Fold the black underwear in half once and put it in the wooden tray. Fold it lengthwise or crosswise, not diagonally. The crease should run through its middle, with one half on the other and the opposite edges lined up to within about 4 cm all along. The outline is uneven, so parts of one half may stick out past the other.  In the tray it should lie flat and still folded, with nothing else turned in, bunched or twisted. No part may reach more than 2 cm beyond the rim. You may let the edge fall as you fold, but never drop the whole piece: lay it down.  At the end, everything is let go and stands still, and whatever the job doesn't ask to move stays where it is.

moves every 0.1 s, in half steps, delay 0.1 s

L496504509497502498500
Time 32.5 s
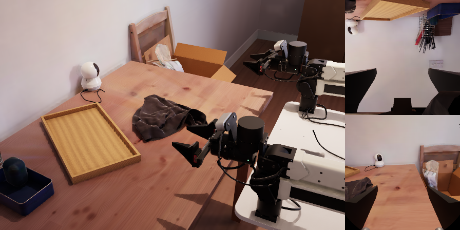C531 R574639589412506546453496412088 L506637451410504543457497410088

L490506517496504495500
L481508533493508493500
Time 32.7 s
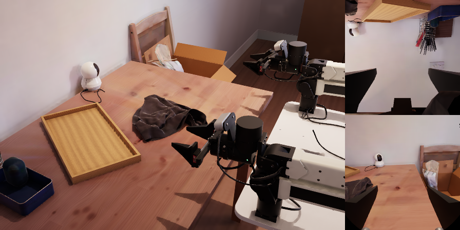C531 R574639589412506546453496412088 L505639452410507544456497410088

L475506546490510490500
L465508566485514487491
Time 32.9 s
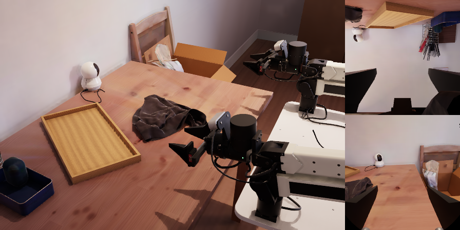C531 R574639589412506546453496412088 L504642456412514546453497412088

L456512579483516483491
L449518592482520480490
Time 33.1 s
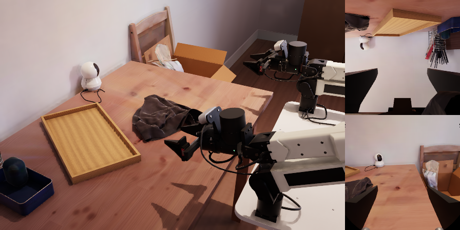C531 R574639589412506546453496412088 L500644463416523550448495415082

L446522596479522478494
L447528602479524475491
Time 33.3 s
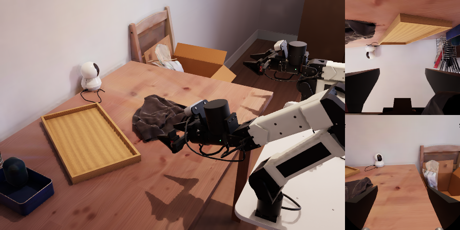C531 R574639589412506546453496412088 L495647471422534552442493418076

L451534603477526471494
L455542598475526470492
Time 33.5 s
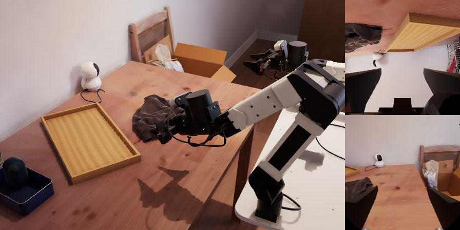C531 R574639589412506546453496412088 L489649481429544555436493424070

L458548596475526470494
L461554592477524471493
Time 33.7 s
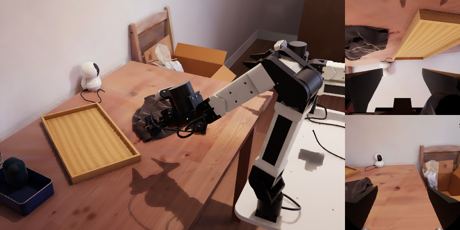C531 R574639589412506546453496412088 L483653491439555557429494429065

L464556588478522472500
L467554577480518476495
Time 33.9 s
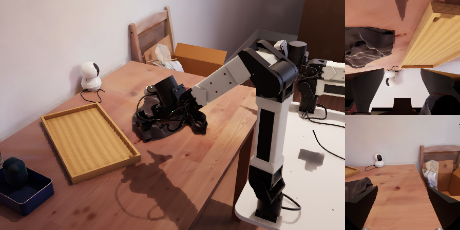C531 R574639589412506546453496412088 L477659502450566556423496436060

L472554571482516480500
L479548556486514482500
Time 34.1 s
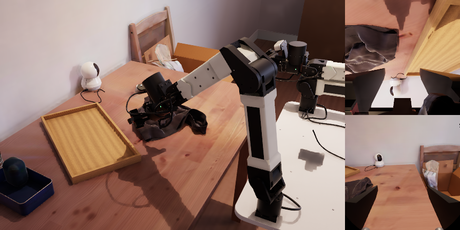C531 R574639589412506546453496412088 L475662508455570555421497439058

L485544546489512485500
L491532530493508490500
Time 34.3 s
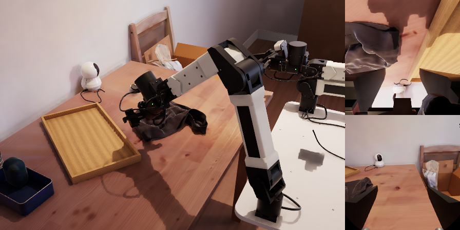C531 R574639589412506546453496412088 L471666514462575554418499443057

L496526522493506493500
L501516513496504495500
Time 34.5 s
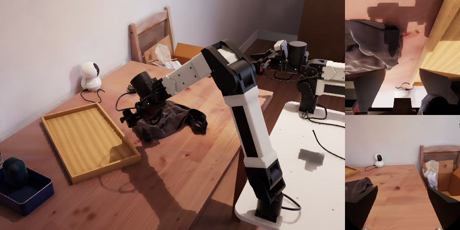C531 R574639589412506546453496412088 L470668516464577553417500444057

L504512505
L505510503
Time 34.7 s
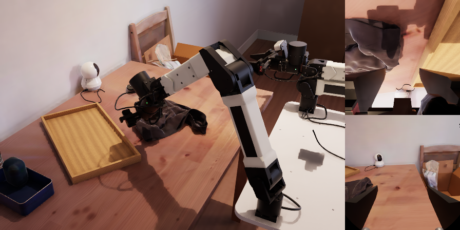C531 R574639589412506546453496412088 L470668516465577552417500444057

L503508502
L503508502
L503510502
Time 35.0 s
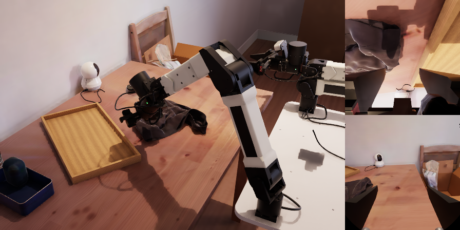C531 R574639589412506546453496412088 L471669516465578552417500444057

L503506502
L502502501
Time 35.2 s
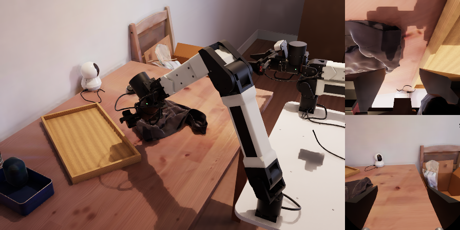C531 R574639589412506546453496412088 L471669516466578552417500445057

hold
hold
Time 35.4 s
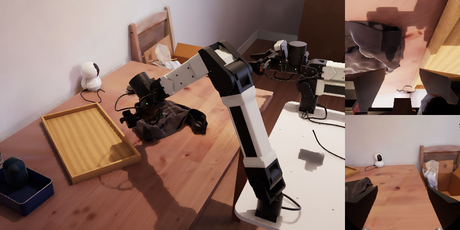C531 R574639589412506546453496412088 L471669516466578553416501445057

hold
L502510501
L500520500
L500532500
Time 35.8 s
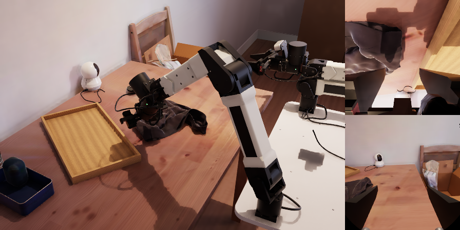C531 R574639589412506546453496412088 L471671516466578552416501445057

L500534500
L499530502
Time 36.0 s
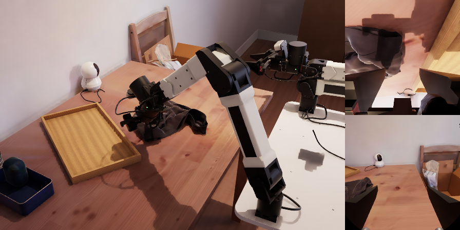C531 R574639589412506546453496412088 L471673517466577553416500445057

L502532497
L503534492
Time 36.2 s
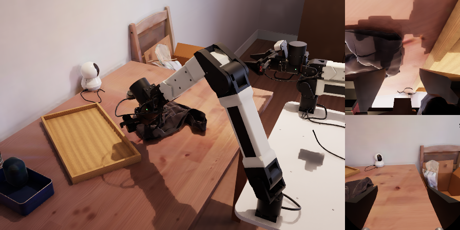C531 R574639589412506546453496412088 L470674518465576555416501446057

L505536489495498497500
L507536487493498495500
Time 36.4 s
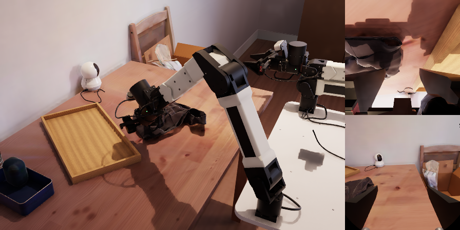C531 R574639589412506546453496412088 L470675518465576555416500446057

L508536489493498495500
L509538487493498495500
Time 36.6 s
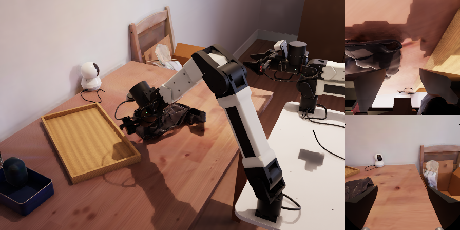C531 R574639589412506546453496412088 L470676518464575556416501446057

L510542485492498494500
L512540484492498494500
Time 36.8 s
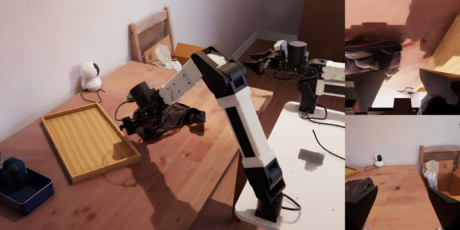C531 R574639589412506546453496412088 L470677519464574557416501446057

L513536482490498493460
L513536482489498492460
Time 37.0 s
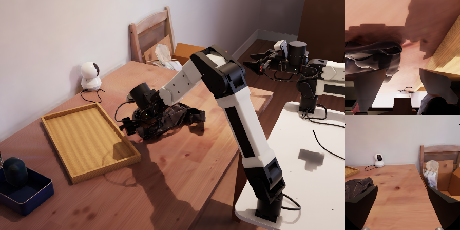C531 R574639589412506546453496412088 L470677519464573558415501447042

L511534478489496492460
L510530480489496495478
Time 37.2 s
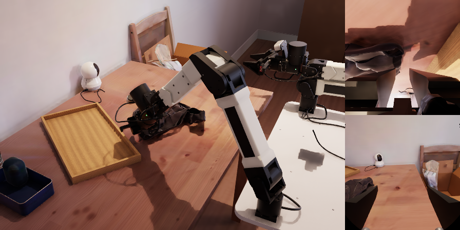C531 R574639589412506546453496412088 L470678520465574558415501447016

L505528479489496495492
L504524481491496496492
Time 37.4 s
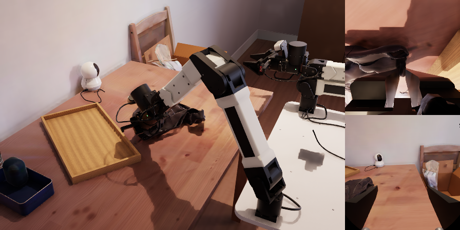C531 R574639589412506546453496412088 L471679520466574557415501447010

L506522482491496496492
L504520483492496497492
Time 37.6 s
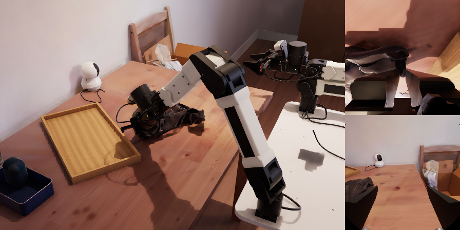C531 R574639589412506546453496412088 L471679520466575557415501447010

L504518483492496497492
L504518483492498497492
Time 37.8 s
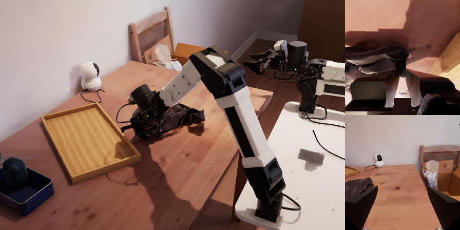C531 R574639589412506546453496412088 L471679519465574557415501447010

L504518483492498494492
L504518483492498494492
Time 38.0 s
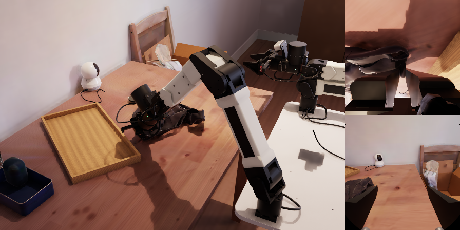C531 R574639589412506546453496412088 L471679519465575557415501447010

L506518485493498495492
L505516486493498495492
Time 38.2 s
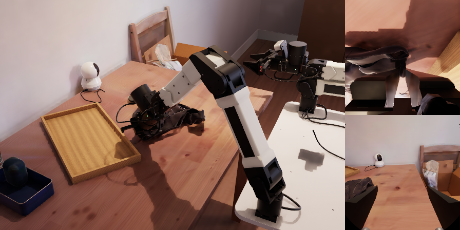C531 R574639589412506546453496412088 L471679519465575557415501447009

L505516486493498495492
L505516486493498495492
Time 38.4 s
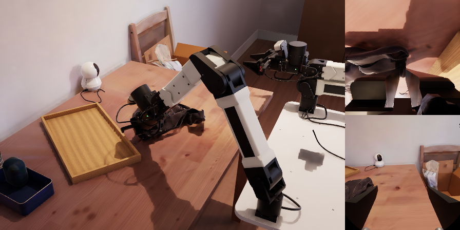C531 R574639589412506546453496412088 L471679519465575557415501447009

L505516486493498495492
L505516486493498495492
L505516486493498495492
L505516486493498495492
L505516486493498495492
L509512484493492495492
L514506480493488495492
L525498479495478497492
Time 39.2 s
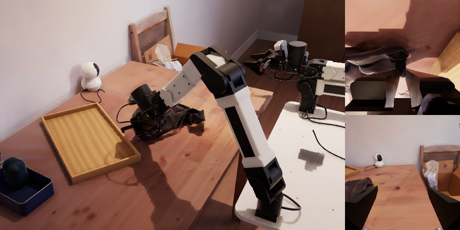C531 R574639589412506546453496412088 L471679518464576555417501444009

L534490477495472497492
L542482479498462496492
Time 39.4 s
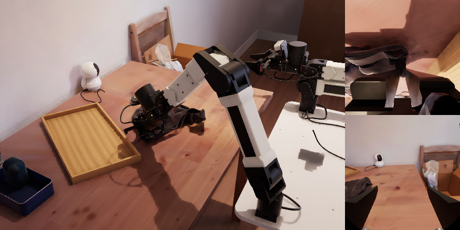C531 R574639589412506546453496412088 L473678515460577551421500439009

L550474482502456497492
L558472488506450499492
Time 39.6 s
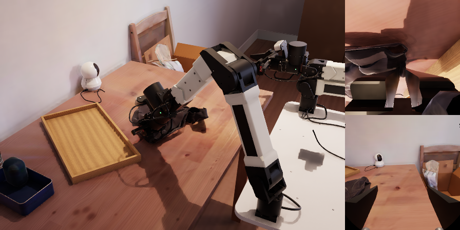C531 R574639589412506546453496412088 L477678512454578543430498429009

L561470494508448499492
L561472504512446501492
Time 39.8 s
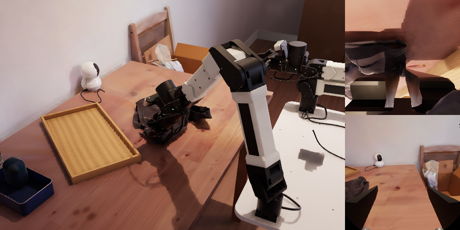C531 R574639589412506546453496412088 L485677508447579529446495416009

L559476510513444502492
L560476519515444503492
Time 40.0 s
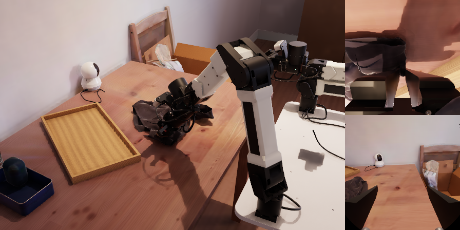C531 R574639589412506546453496412088 L492677507442579518462493408009

L561476524518444503492
L561478531518442503492
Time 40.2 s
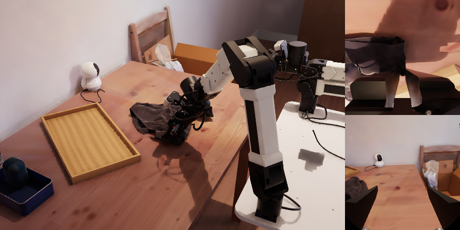C531 R574639589412506546453496412088 L499676507438578507478491403009

L560478536519442504492
L560480540519440504492
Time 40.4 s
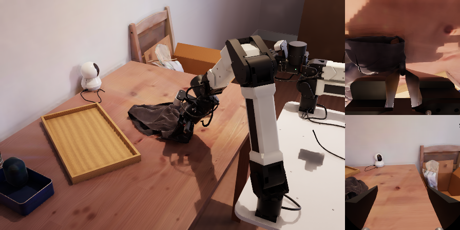C531 R574639589412506546453496412088 L503676508437578499491491401009

L561482541518440503492
L559484542518442503492
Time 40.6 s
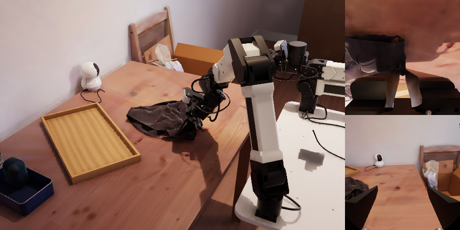C531 R574639589412506546453496412088 L509676511437576488509492401009

L557486541515444503492
L548488537515452503492
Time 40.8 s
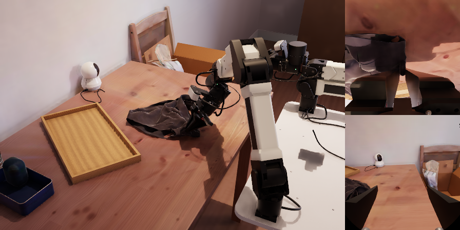C531 R574639589412506546453496412088 L514675514438575478525493404009

L541490532514460500492
L532492528514470498492
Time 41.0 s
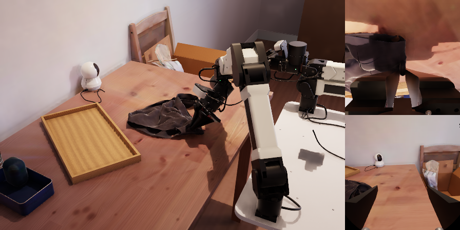C531 R574639589412506546453496412088 L518675516440574470538494408009

L525494523514478498492
L518494520512486497492
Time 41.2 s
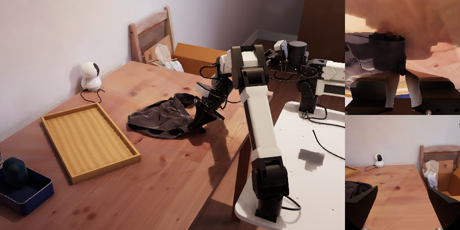C531 R574639589412506546453496412088 L521675517442573465547495412009

L512494518512492497492
L509496519513496495492
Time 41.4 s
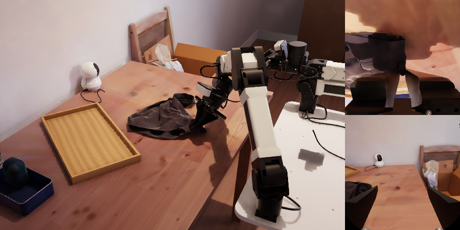C531 R574639589412506546453496412088 L521674517442573464548495412009

L508496520515496496492
L508496520515498496492
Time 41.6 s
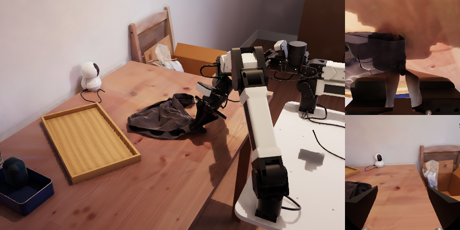C531 R574639589412506546453496412088 L521674517443573463548494413009

L508496520515498496492
L507494517511498498492
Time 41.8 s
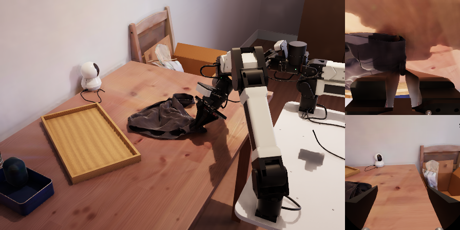C531 R574639589412506546453496412088 L521675518443574465549496413009

L503496512508498499492
L503498507
